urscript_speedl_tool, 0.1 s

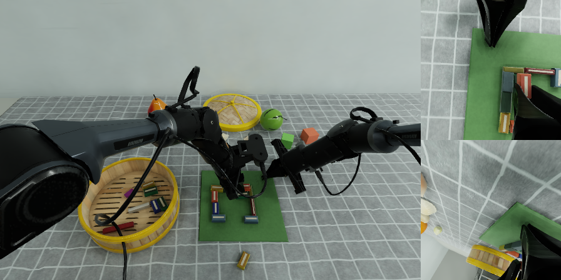R 153 488 380, -60 79 9, 31 34 -89, 0. L 71 457 330, 39 92 3, 6 1 -100, 15. Camera 507, 0 68 73, 100 0 0

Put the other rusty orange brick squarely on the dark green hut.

speedl(in_tool([0.000, 0.000, 0.000, 0.00, 0.00, 0.00]), a=5) # right
rq_move(255) # right
speedl(in_tool([-0.006, -0.003, 0.014, -0.01, -0.03, 0.04]), a=5) # left
rq_move(231) # left
